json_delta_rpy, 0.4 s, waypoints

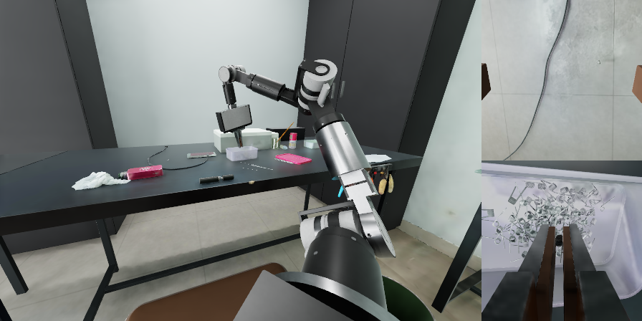R 511 -649 61, -9 -22 -97, -43 -87 24, 4. L 492 470 -85, 28 4 -96, -64 -74 -21, 74. Base. Head -56 17. Camera 96 -35 208, 53 -79 -29, -83 -56 0

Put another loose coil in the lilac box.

{"right": {"position": {"x": -0.2, "y": -0.2, "z": -18.1}, "grip": 0.02}, "left": {"position": {"x": 0.0, "y": 0.0, "z": -0.1}}, "head": {"pan": 0.1, "tilt": 0.0}}
